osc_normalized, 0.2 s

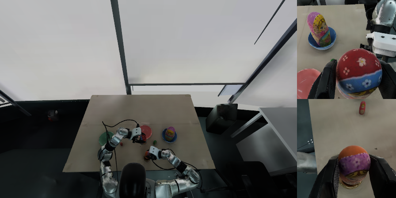R 227 -58 131, 22 81 -54, 96 -27 -2, 35. L 286 -36 276, 0 -87 -50, -100 -1 2, 44. Camera -46 -45 1077, 65 -2 -76, -1 -100 2

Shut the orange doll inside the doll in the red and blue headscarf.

[-0.003, -0.001, -0.023, 0.000, 0.000, 0.000, 0.42, 0.000, 0.000, 0.000, 0.000, 0.000, 0.000, 0.17]
